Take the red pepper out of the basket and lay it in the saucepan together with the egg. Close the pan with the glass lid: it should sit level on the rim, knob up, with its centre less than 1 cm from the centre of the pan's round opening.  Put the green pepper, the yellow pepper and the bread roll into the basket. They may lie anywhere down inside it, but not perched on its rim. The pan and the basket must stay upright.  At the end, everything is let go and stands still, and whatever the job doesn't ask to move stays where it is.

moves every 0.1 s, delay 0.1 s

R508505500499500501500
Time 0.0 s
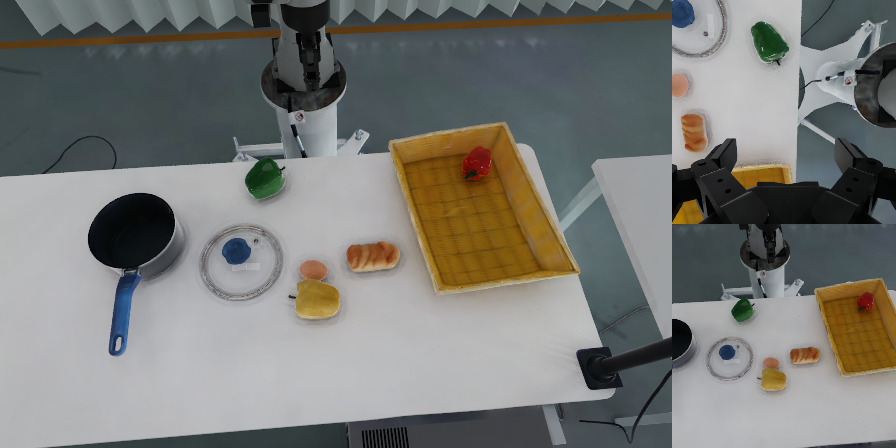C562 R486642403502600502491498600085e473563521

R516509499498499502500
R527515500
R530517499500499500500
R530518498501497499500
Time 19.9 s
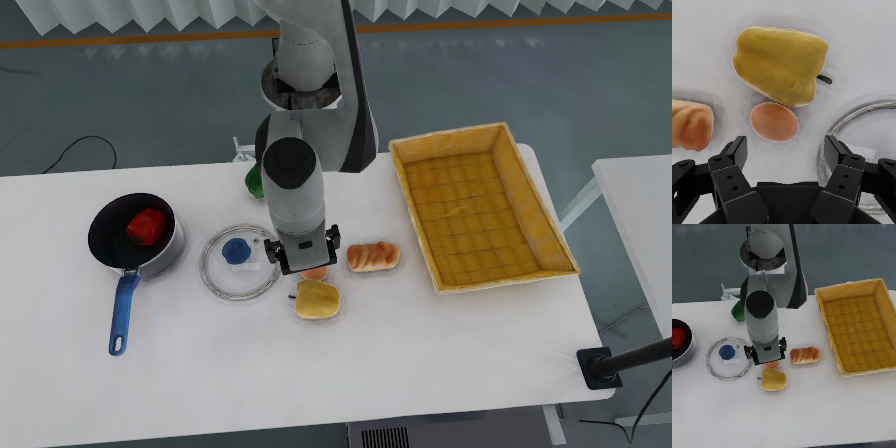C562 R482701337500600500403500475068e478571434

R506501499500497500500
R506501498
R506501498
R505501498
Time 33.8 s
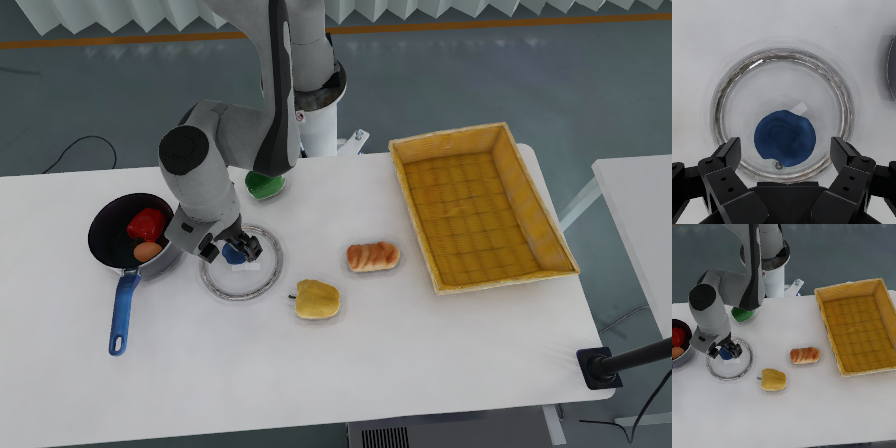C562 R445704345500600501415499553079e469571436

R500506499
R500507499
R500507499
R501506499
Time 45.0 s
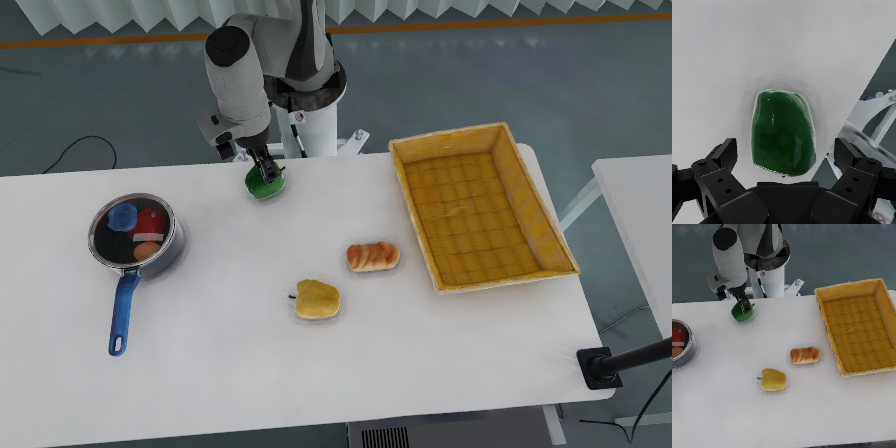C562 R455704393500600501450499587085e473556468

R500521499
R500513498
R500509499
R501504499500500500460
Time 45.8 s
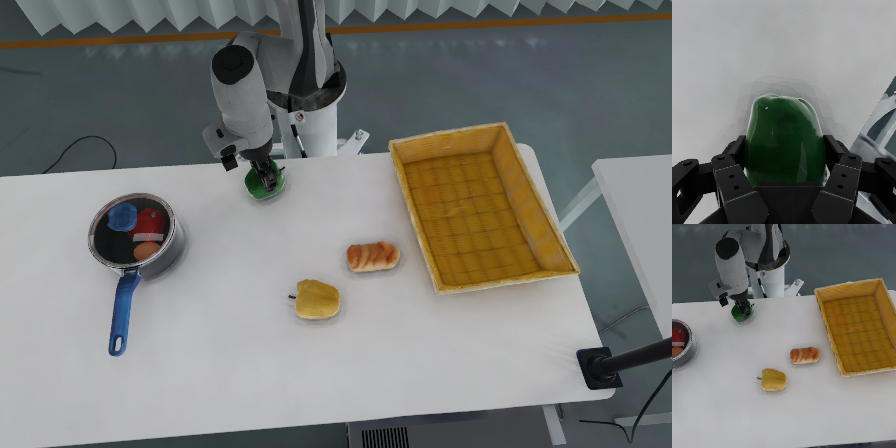C562 R455711393500600500450500587064e472558460

R501502501500500500460
R501495501500500500460
R501487501
R501473500
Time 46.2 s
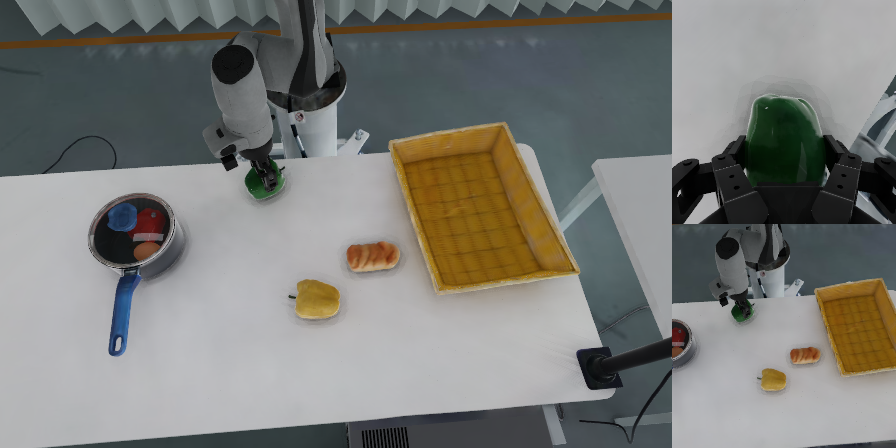C562 R456709393500600500450500587064e473557463

R500465501
R499472502
R499482502
R499495501
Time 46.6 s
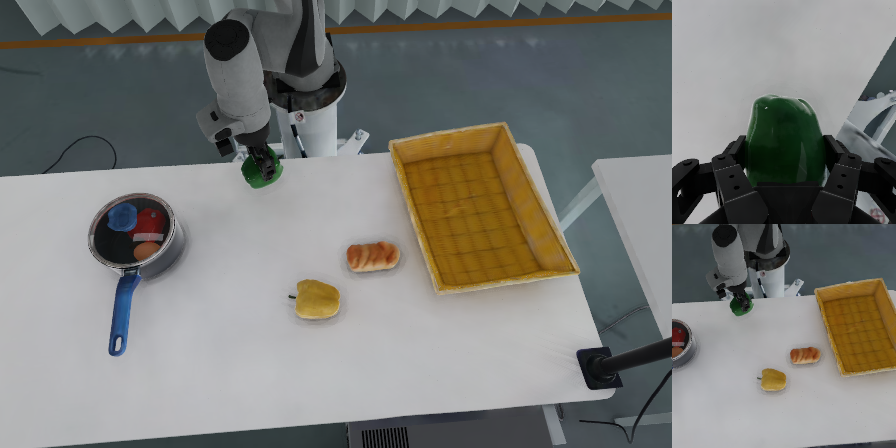C562 R456698393500600500450500587064e474555473

R499498500
hold
hold
R509498501
R519496500
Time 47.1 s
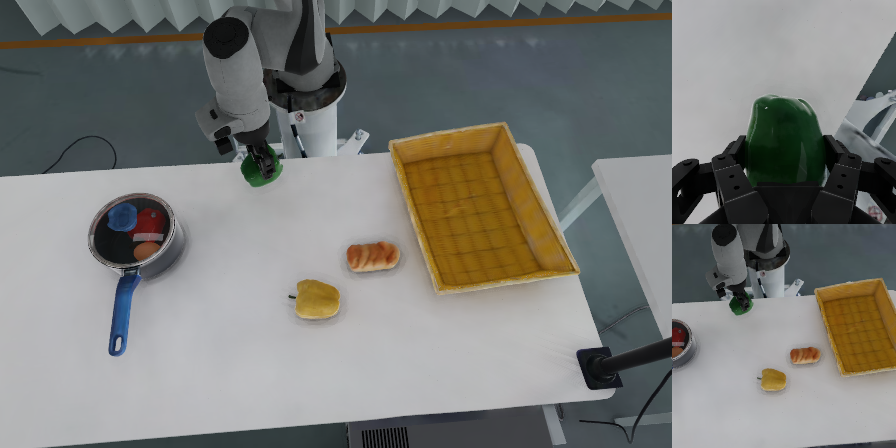C562 R456698393500600500450500587064e474555475

R532494500500501500490
R535494500
R535494501500502500490
R535494501500503500490
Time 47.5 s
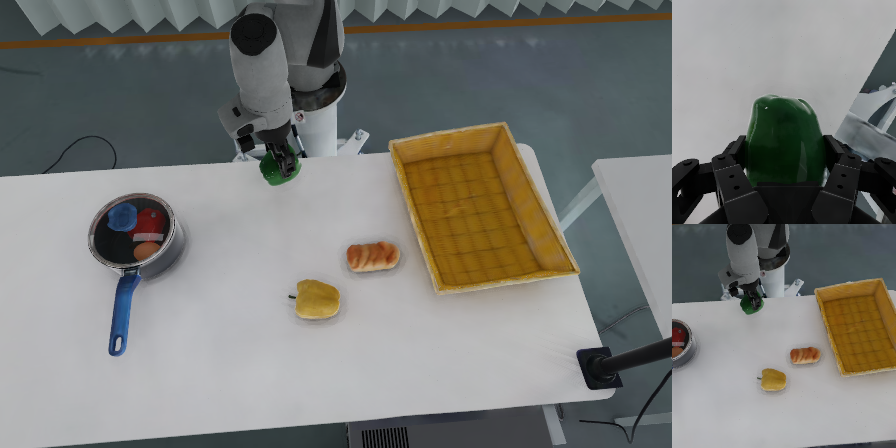C562 R469695392500600500452499588064e476554478

R536494501500504500490
R536494500500504499490
R535495500500504499490
R535494500500504500490
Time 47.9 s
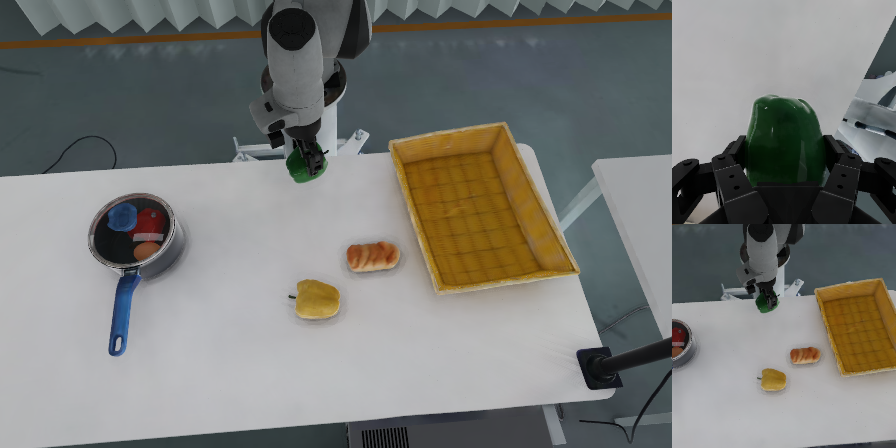C562 R484693392500600500457500590064e479554480

R535494500500505500490
R536494500500506500490
R535494500500505500490
R535494500500505500490
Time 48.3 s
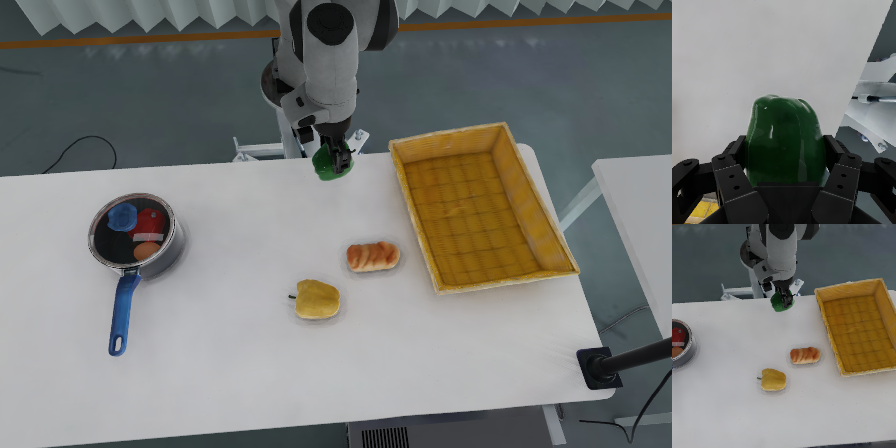C562 R498691392500600500463500593064e481554481

R536495500500505499490
R535495500501505499490
R535496500501506500490
R536495499500506500490
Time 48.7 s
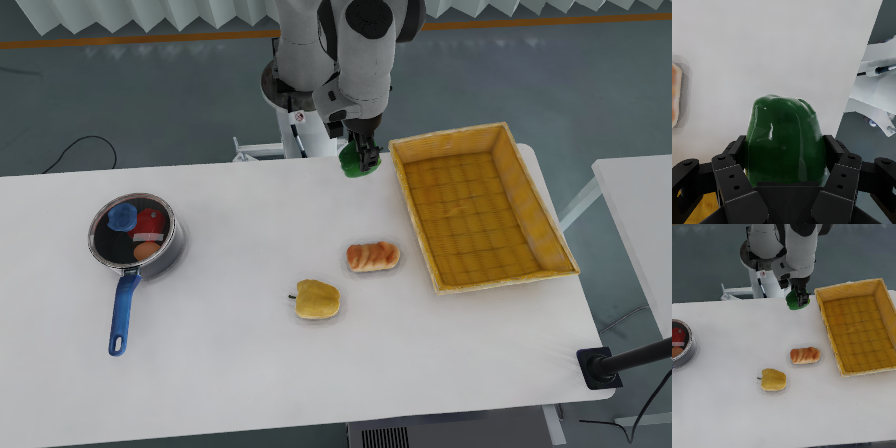C562 R513689392500600500471500596064e483554480

R536495499500505500490
R535495500500505500490
R535495499501504500490
R535495499500504500490
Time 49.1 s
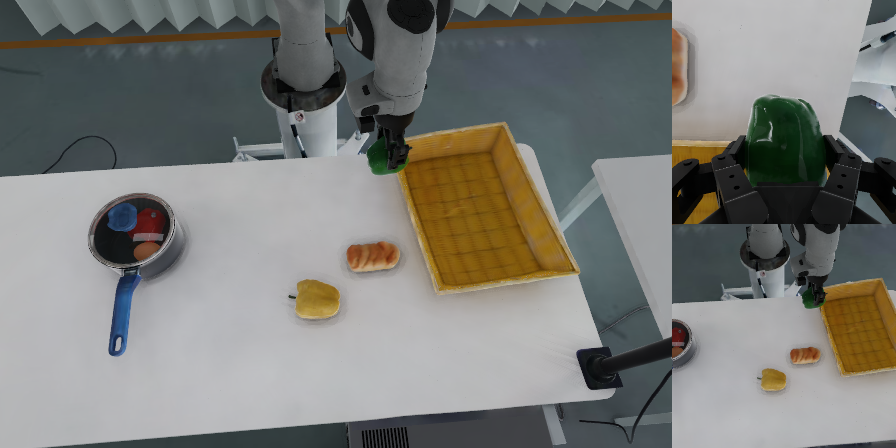C562 R528686392500600500478500598064e485555478

R535496499500504500490
R535497500500503500490
R535500500501502501490
R535502499501502501490
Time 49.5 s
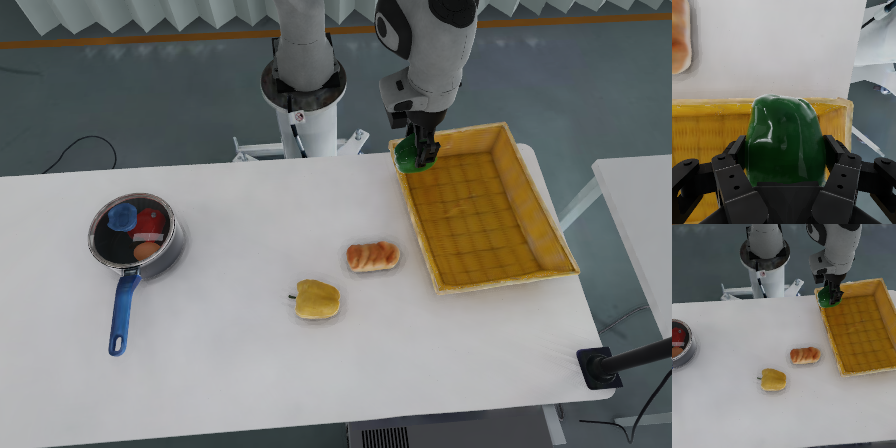C562 R542685392500600500483500598064e488556473

R533510498
R531516499500502500490
R521523499
R513525499
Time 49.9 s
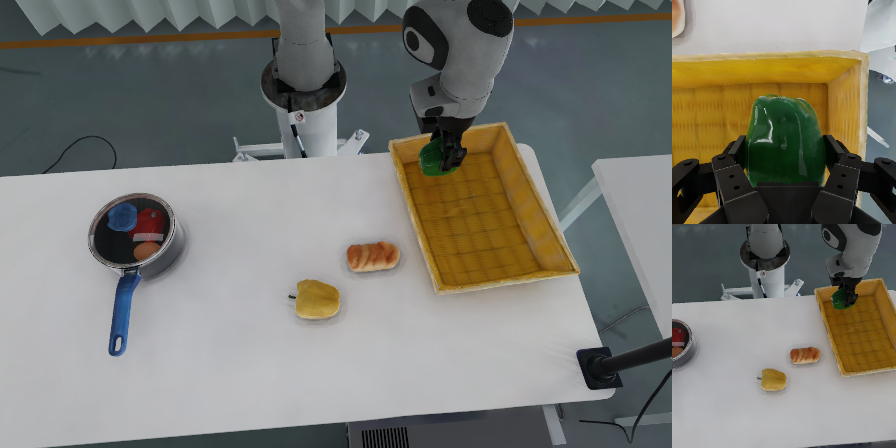C562 R554691392500600501485499599064e492558464

R504523499
R502520498
R501516499
R501514499
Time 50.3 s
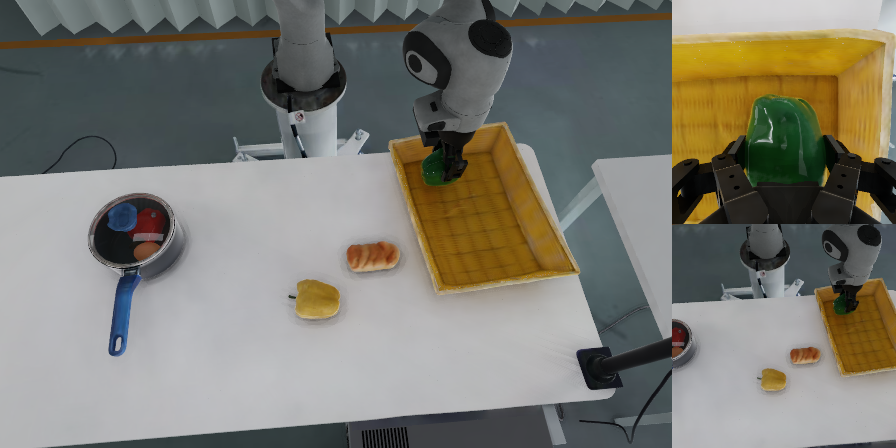C562 R555700392500600501485499599064e494561456

R502511500
R501510499
R501508499
R501508499
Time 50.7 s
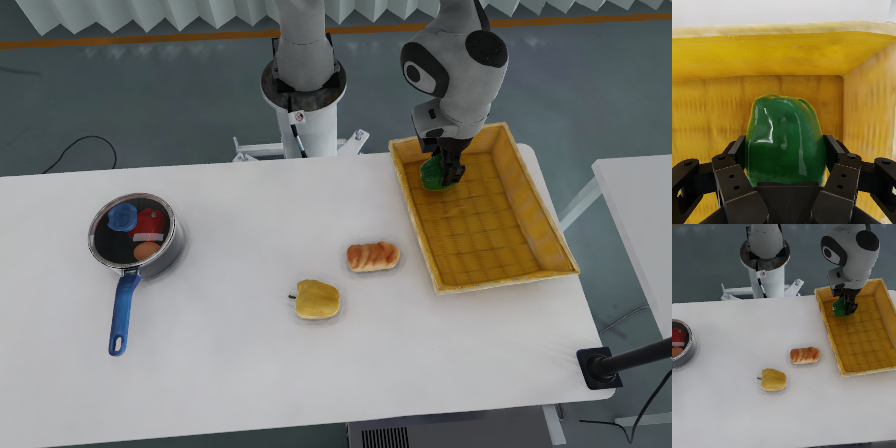C562 R555704392500600501485499599064e495563453

R502507500
R502507500
R501506499
R500506499
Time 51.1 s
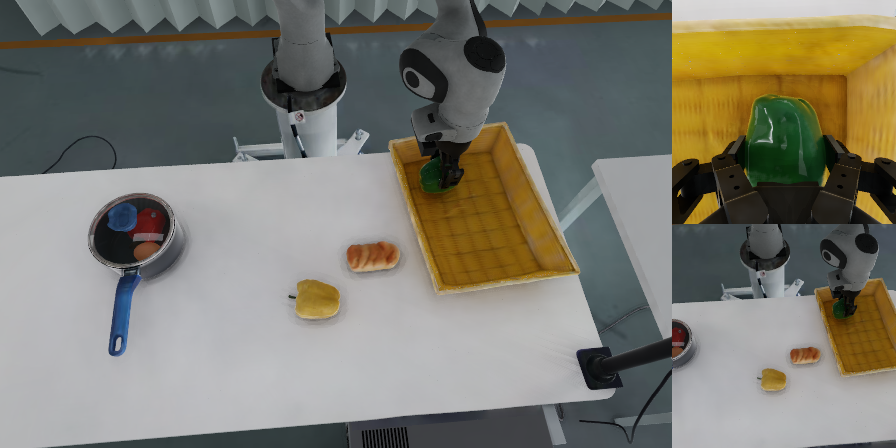C562 R555706392500600501485499599064e495564451

R501504499500500499517
R501502500500500499517
R501501500500500500517
R500500500500499500510
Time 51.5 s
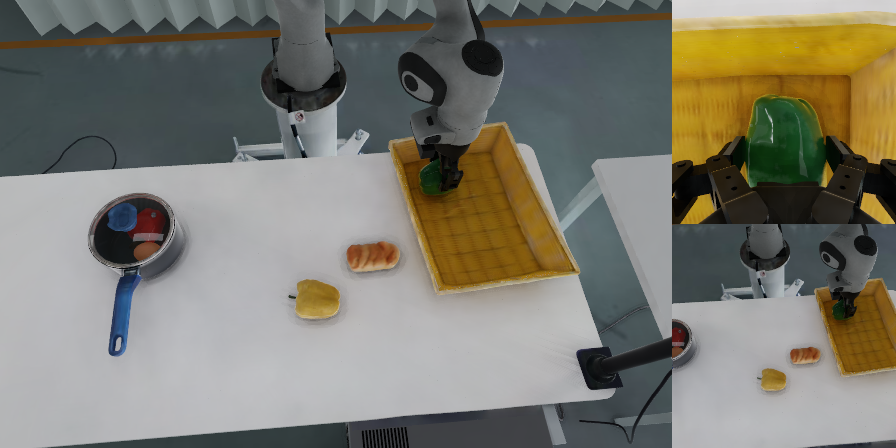C562 R555707392500600501485499599075e496564450

hold
hold
hold
hold
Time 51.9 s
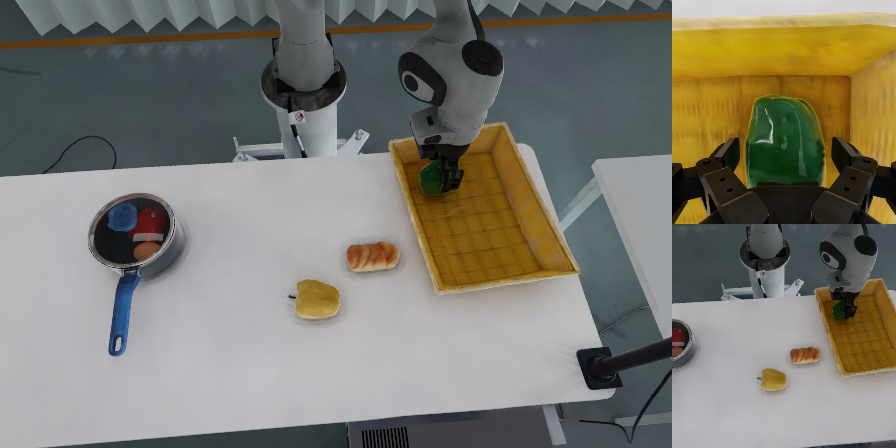C562 R555707392500600501485499599081e495563451

R501490500
R500481500
R495467496
R490462492
R483471484500501500505
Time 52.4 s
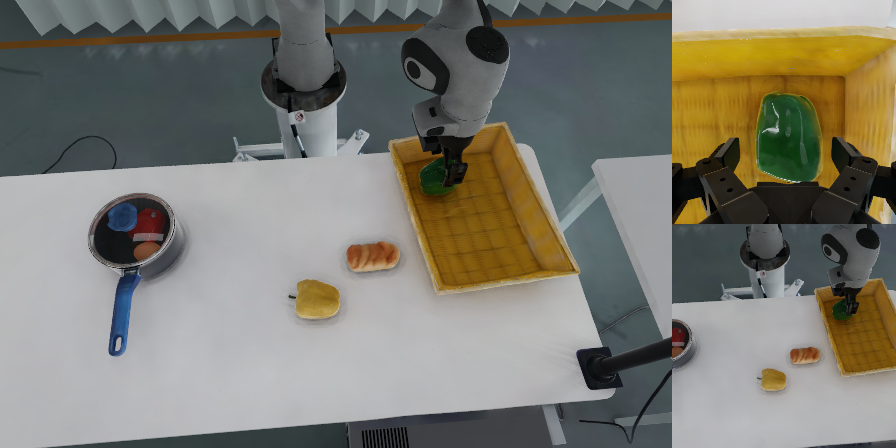C562 R554696389500600500485500599081e493561456

R480483481501501500505
R477495478
R477497476501501500500
R478499475
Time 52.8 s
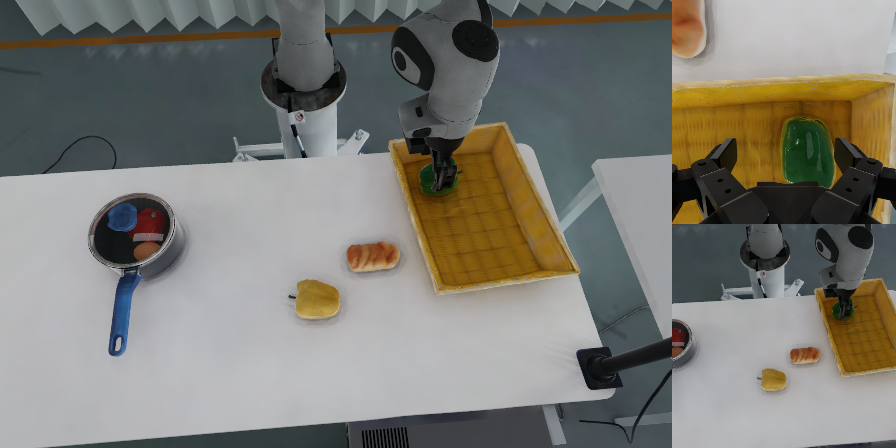C562 R544691380500600500486500599085e490559458

R478502476500502500500
R477503475
R477504475500502501500
R478504475500503500500
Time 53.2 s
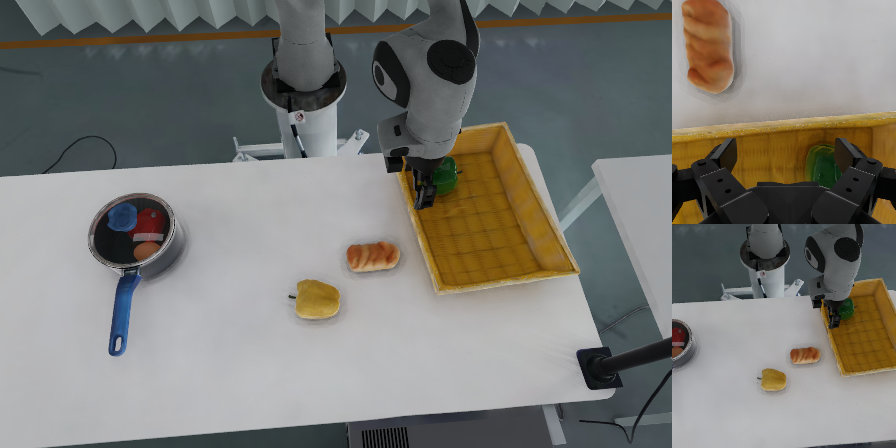C562 R535692370500600500490500599085e488561454

R478504475500503500500
R477503474500503500500
R478503475500503501500
R478504475501503501500
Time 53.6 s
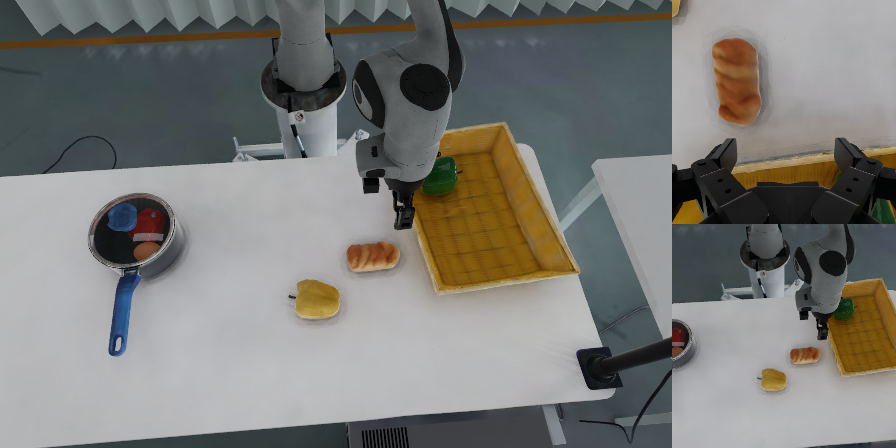C562 R526693361501600500494500600085e486563449

R478504475501504500500
R477503474500504500500
R477503475500504500500
R478503476500503500500
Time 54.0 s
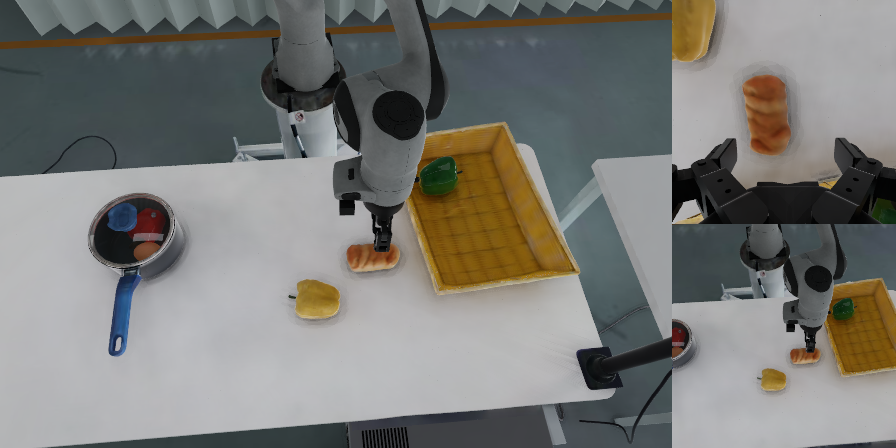C562 R515695349500600500501500600085e484566442

R478503475501503500500
R477504475501504500500
R478503475500504500500
R478503475500504500500
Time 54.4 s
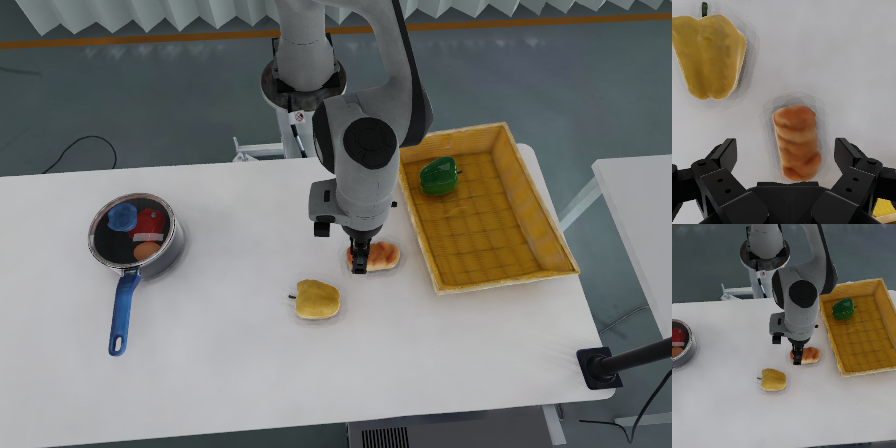C562 R505696339500600500507500600085e482570436

R478503476500504500500
R481503478501504500500
R483503480501503500500
R487502484501503500500
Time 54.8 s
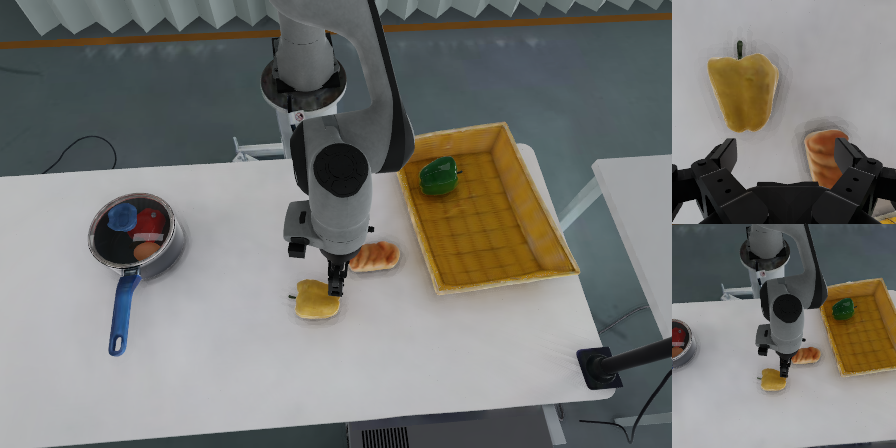C562 R498697331500600500512500599085e480574431

R488502486500503500500
R491502490500503500500
R492501491500503500500
R494501492501503500500
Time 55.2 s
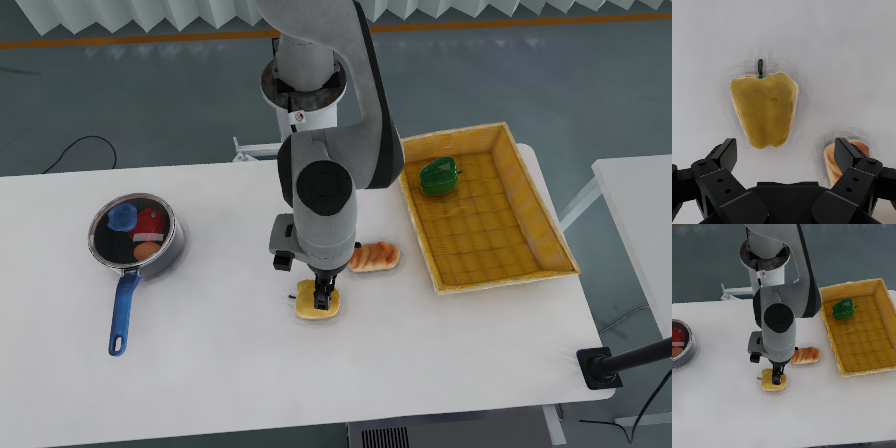C562 R493698325500600500517500599085e479577428

R494501493501503500500
R495501494
R496500495500502500500
R496500496
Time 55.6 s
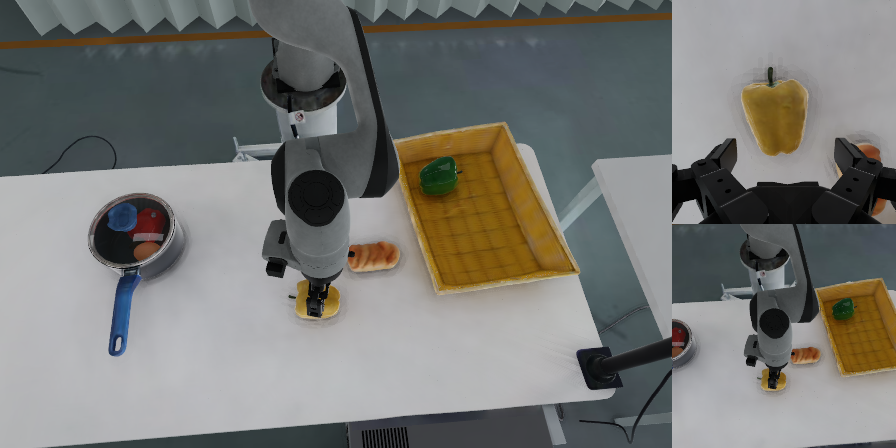C562 R490698322500600500520500598085e478579426

R496501495
R496502495
R496501495
R498500498
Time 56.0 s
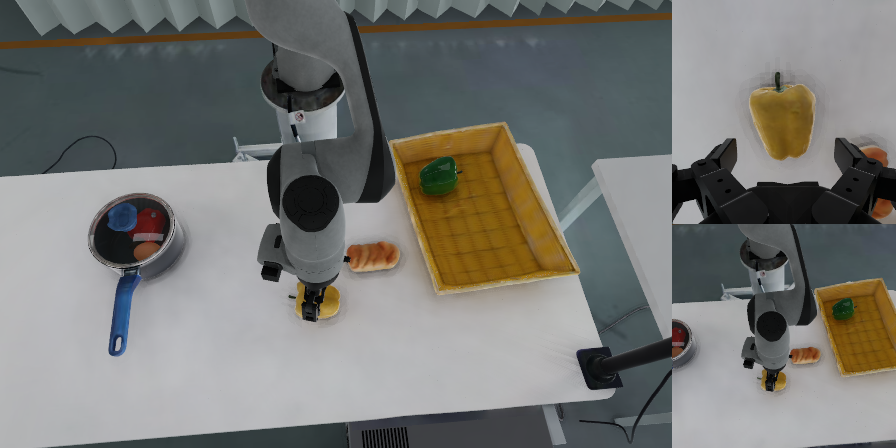C562 R489698321500600500521500598085e478580425

hold
hold
hold
R500509501
R500518501
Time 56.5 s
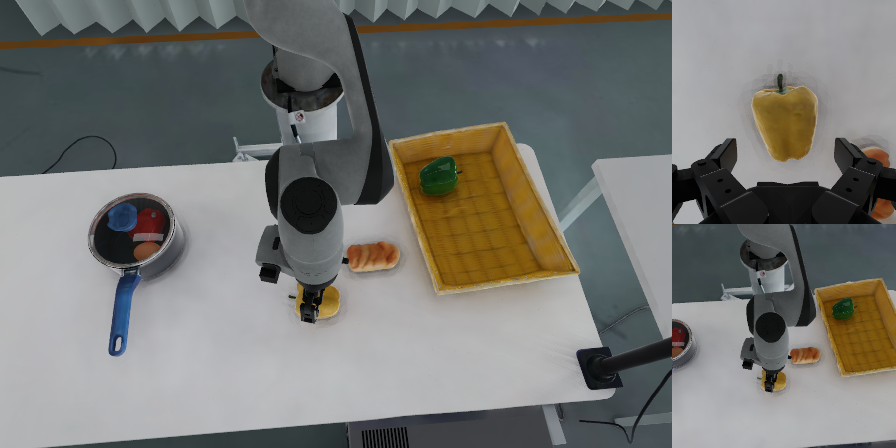C562 R488699320500600501521499598085e478581424

R500527500
R500528499
R500522499
R500517498
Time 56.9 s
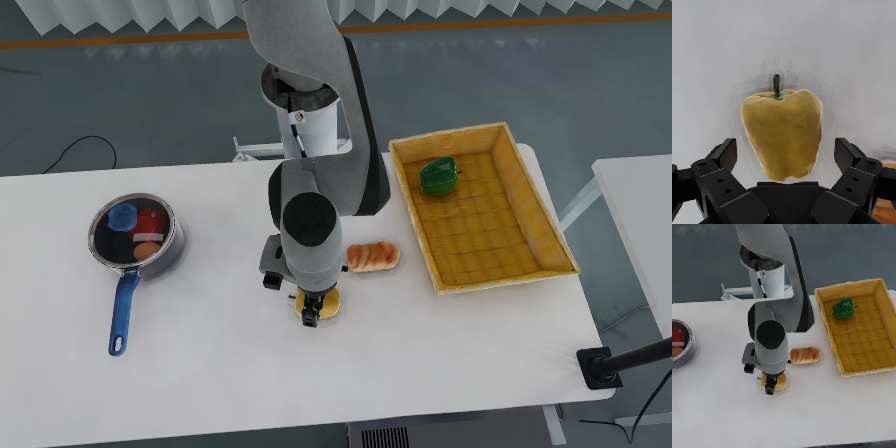C562 R489710321501600501520499598085e478585421

R499511498
R499508499
R499504499499501500460
R500501499499501500460
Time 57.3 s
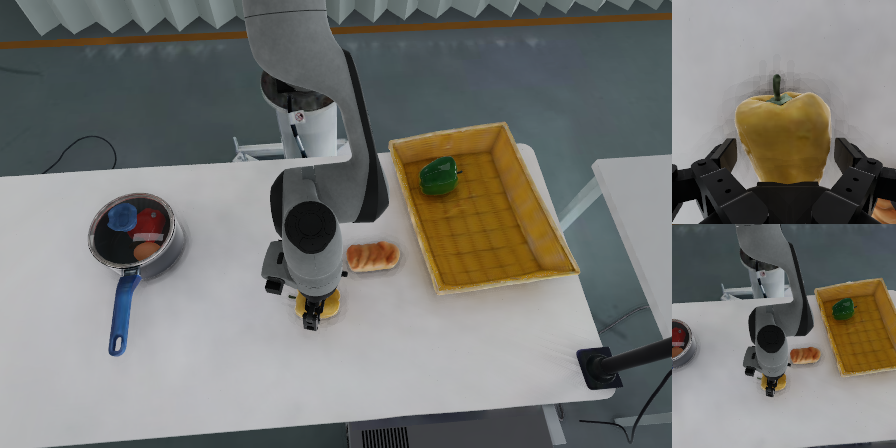C562 R489713321501600501521499598082e478587419

R500501500500501501460
R500500500500500501460
R500502501500500500460
R499502500500500500460
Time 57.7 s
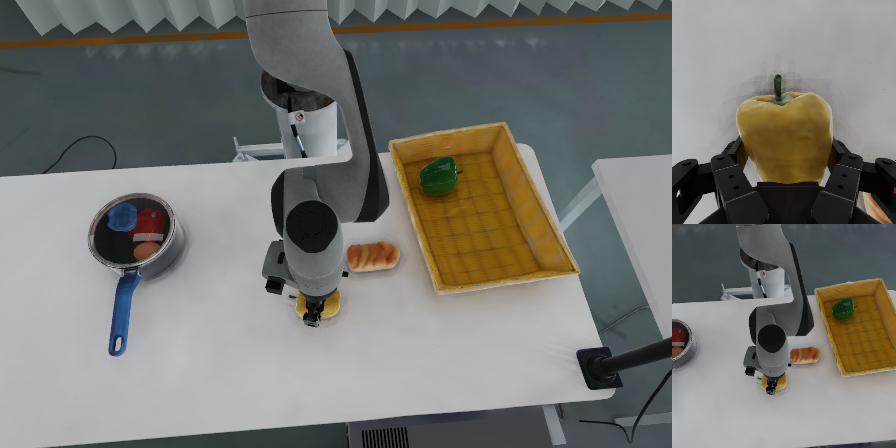C562 R489713321500600500521500598065e478586419

R499494500500500500460
R500486500
R500473501
R500464502
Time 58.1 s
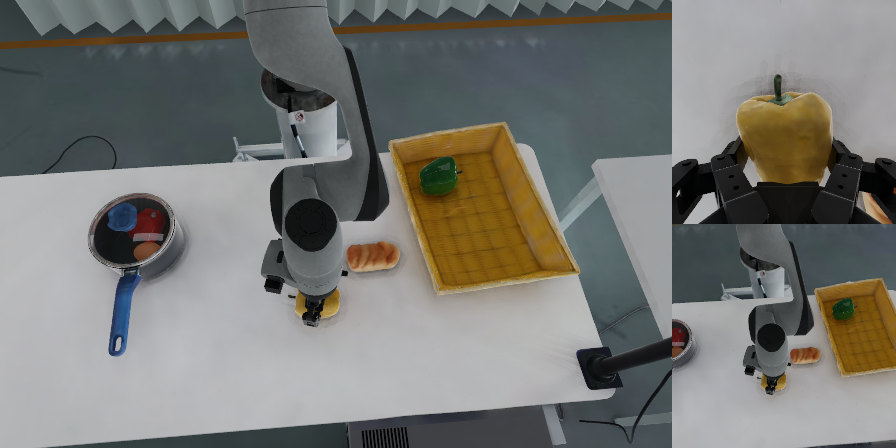C562 R488709320500600500521500598065e478585421

R500471502
R500482501
R501495501
R501498500
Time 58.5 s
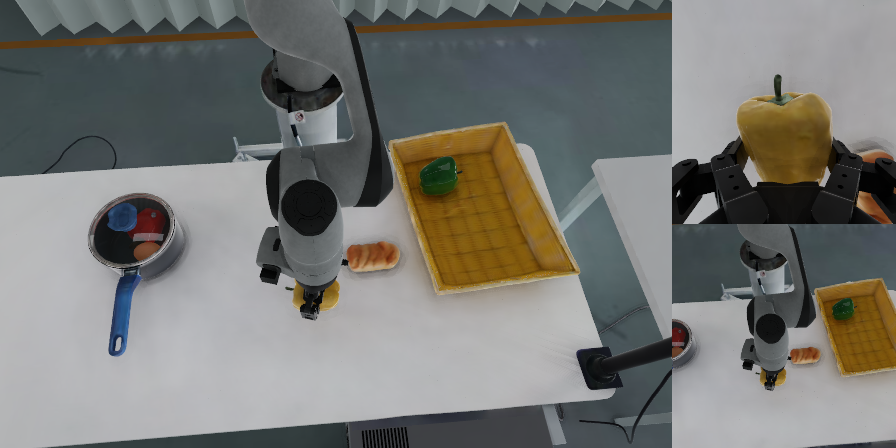C562 R488700320500600500521500598065e478581424

R501498500
hold
hold
hold
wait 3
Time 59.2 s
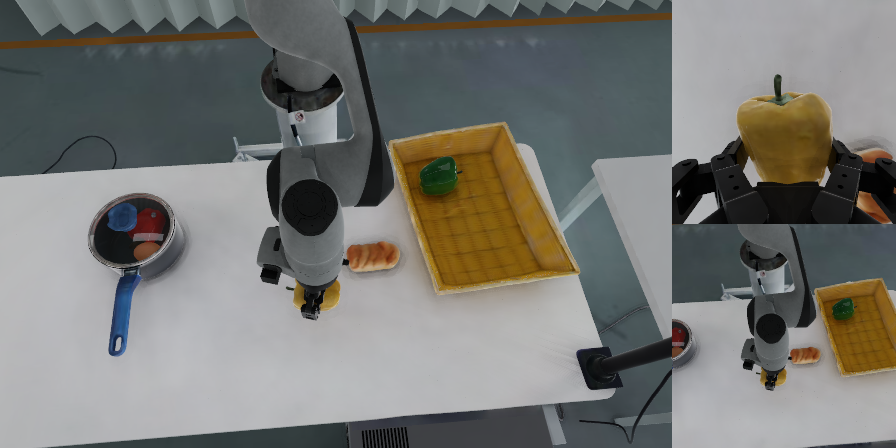C562 R489700320500600500521500598065e478580425

hold
R509498504
R518496507
R528493511
R532493512
R532493512500499500490
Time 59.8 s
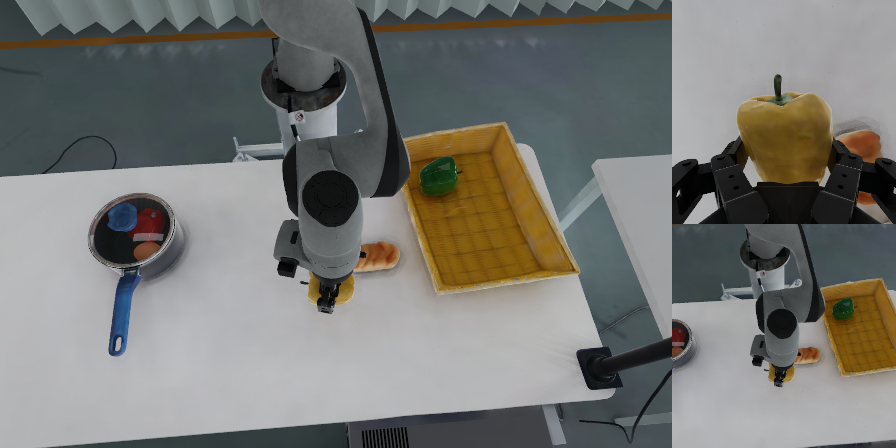C562 R499697324501600501521499598065e481578427

R531494512
R530493511500498501490
R530493512
R531493512500498501490
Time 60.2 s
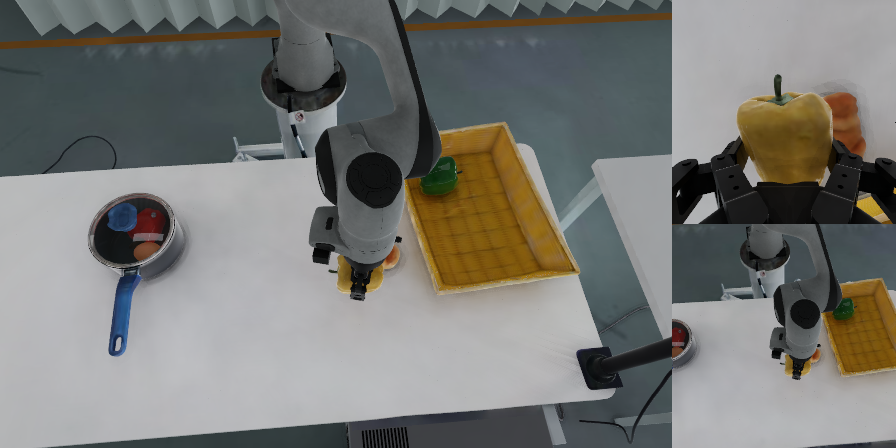C562 R512695329500600501518499598065e485576430

R531493512500498500490
R530493511500498500490
R531493511500498501490
R531493512500498501490
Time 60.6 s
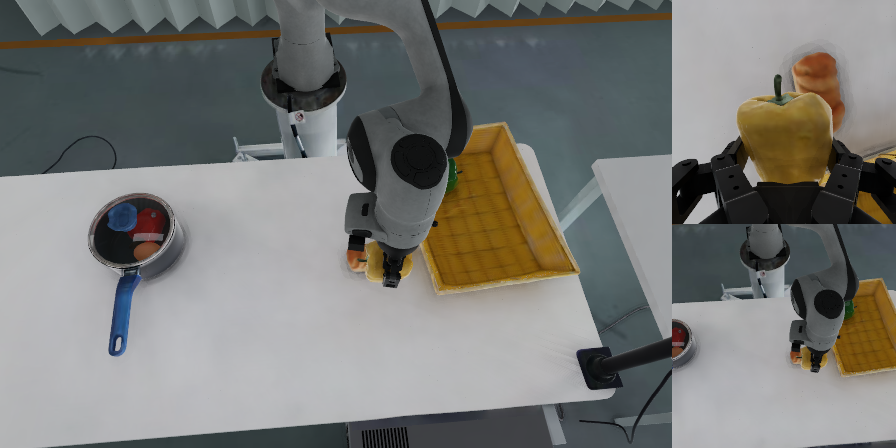C562 R526692334501600501514499599065e489574432

R531493512499497501490
R530493511
R530494511500498500490
R531494511500498500490
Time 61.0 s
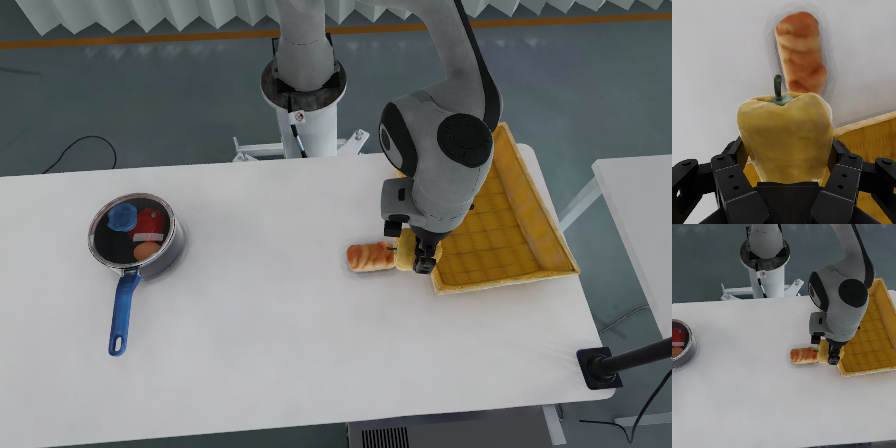C562 R539689339501600501510499600065e493573435

R531493510500498501490
R532494511
R532495511500499501490
R532500510
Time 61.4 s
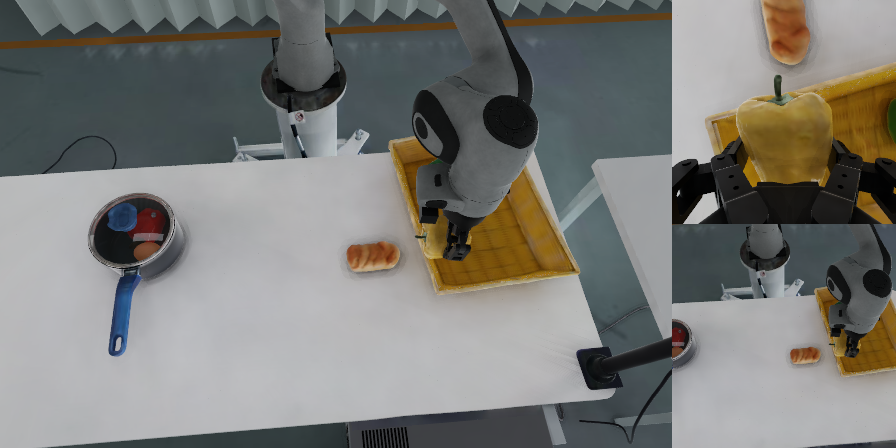C562 R553686344500600501507499600065e497573436

R531504509500499500490
R529514508
R526520507
R515527503
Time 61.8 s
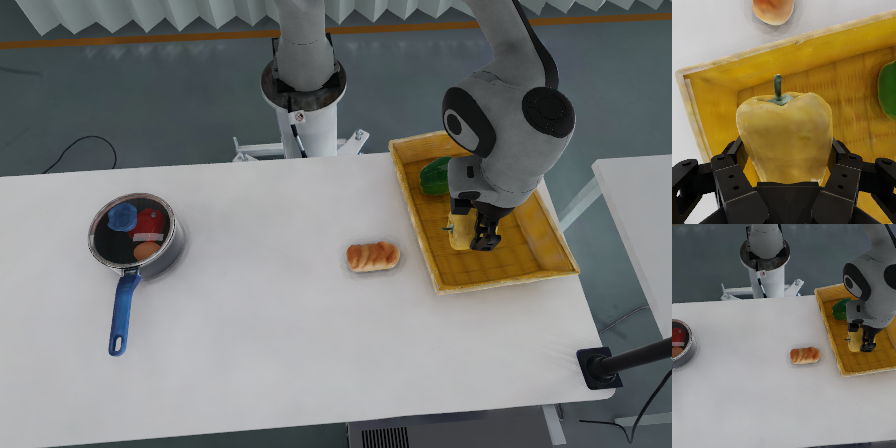C562 R565690348500600502506498600065e501576434

R507528500
R500524497
R500521497
R501517499
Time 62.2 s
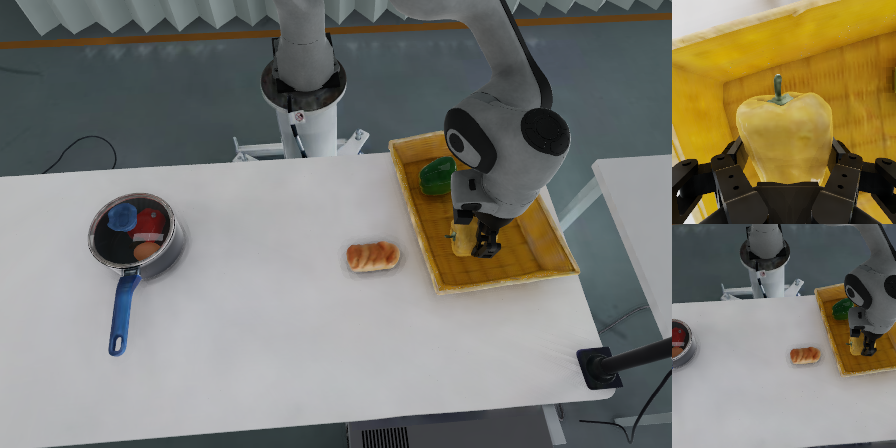C562 R567700349501600502506498600065e503580431

R501515499
R500512498
R499510498
R500509498
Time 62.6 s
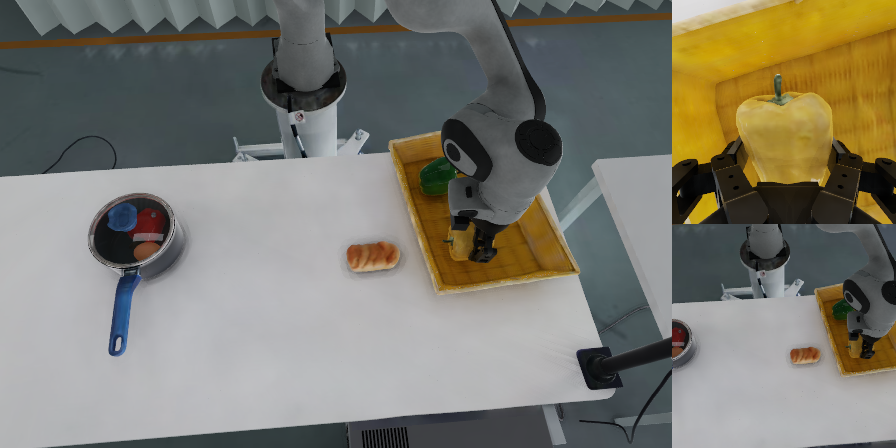C562 R567705349501600502506498600065e504582429

R500508499
R501508499
R500508498
R500508498
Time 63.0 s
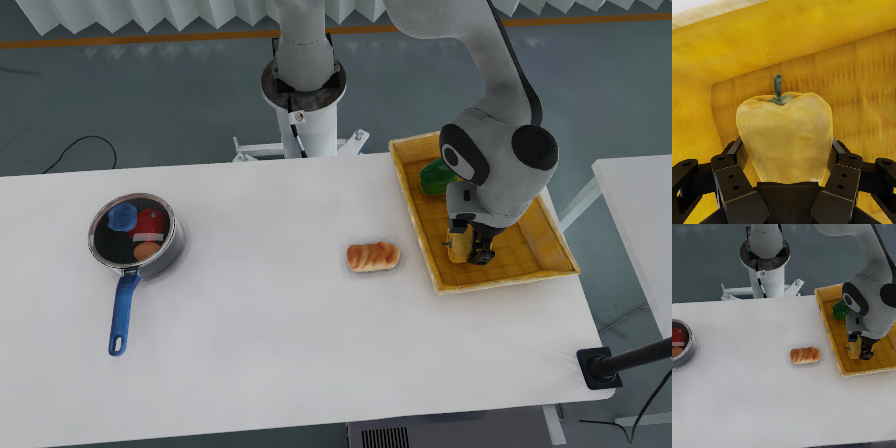C562 R567708349501600502506498600065e505583428

R500507498
R501504498499500501520
R501502499499500501520
R500501499499500500520
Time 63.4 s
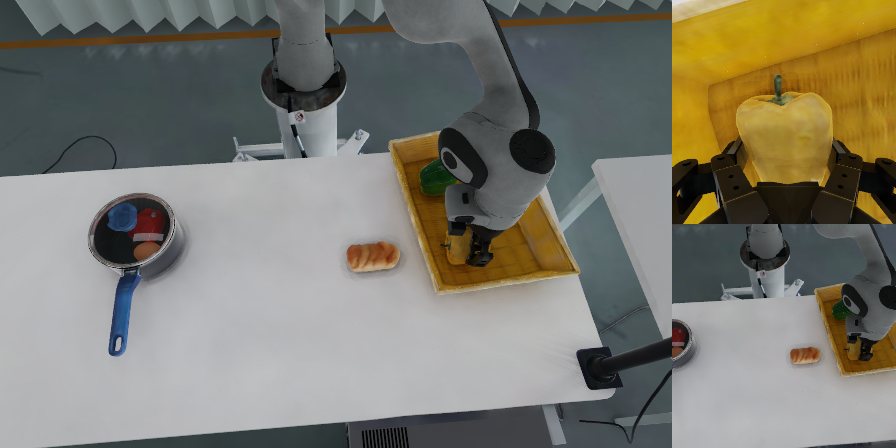C562 R567709349500600501506499600072e505584428

R499502499499500500513
R499502499
hold
hold
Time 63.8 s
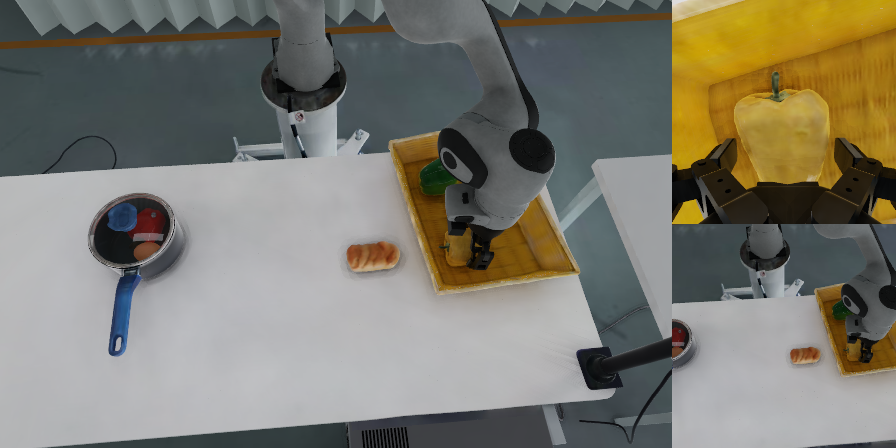C562 R567710349500600501506499600085e505584428

hold
hold
R500491500
R500481500
R493467500
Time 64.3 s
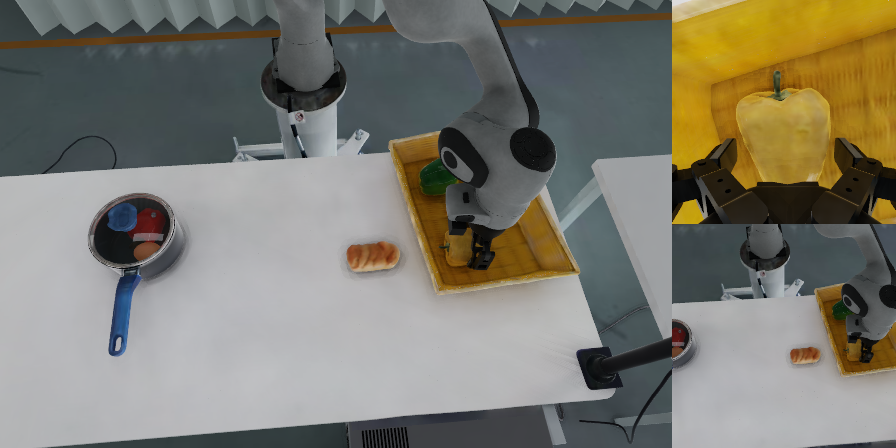C562 R567707348500600500506500600085e504582429

R487461501
R477470501501499500493
R472481501501499500493
R469493501501499499495
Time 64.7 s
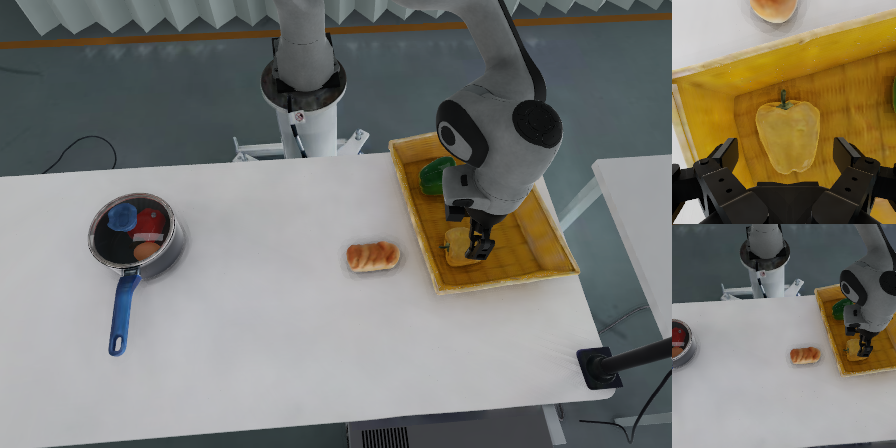C562 R559694347499600500505500600078e500576434

R468496500
R467498499500498499500
R468501500
R469504500500498500500
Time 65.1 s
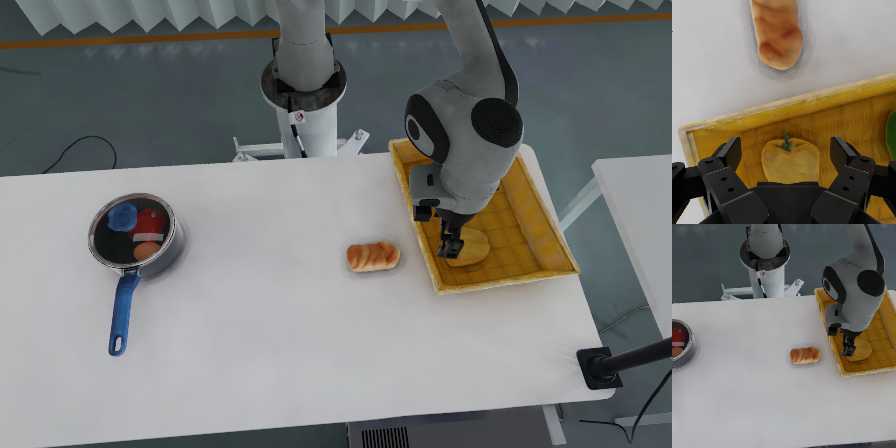C562 R545693347500600500504500600078e495572437

R468505500501497500500
R468506499500497499500
R469507498500497499500
R473508500500497499500
